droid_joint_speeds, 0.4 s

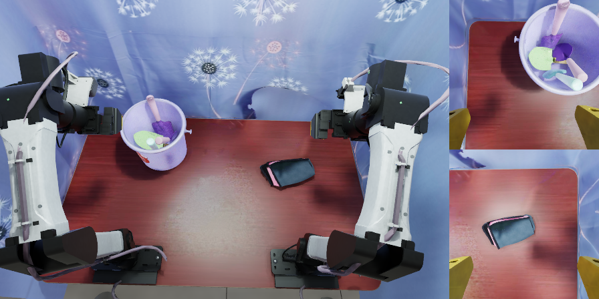R joints -13 77 97 -84 -7 -10, 272 -302 305, 45 2 -89, 0 -100 -3, 94. L joints 13 76 98 -85 7 11, 267 307 318, 48 0 -88, 2 -100 1, 94. Camera -122 -23 865, 51 1 -86, 2 -100 1

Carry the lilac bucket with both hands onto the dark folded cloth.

[0.41, -0.01, -0.08, 0.10, 0.15, 0.34, 0.10, -0.03, 0.00, -0.10, 0.12, -0.01, -0.07, 0.09]
